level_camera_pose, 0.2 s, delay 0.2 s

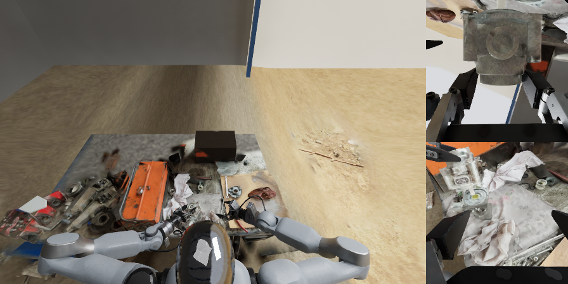R 37 1081 515, -79 43 45, 54 13 83, 98. L -131 1063 515, 56 36 75, -83 28 49, 54. Camera 1244, 0 71 71, 100 0 0
R509770379421543545554513583098 L467766379556536575417528549054

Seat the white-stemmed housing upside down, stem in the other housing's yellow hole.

R513773380426548546555504584098 L468765379553538576416517551013
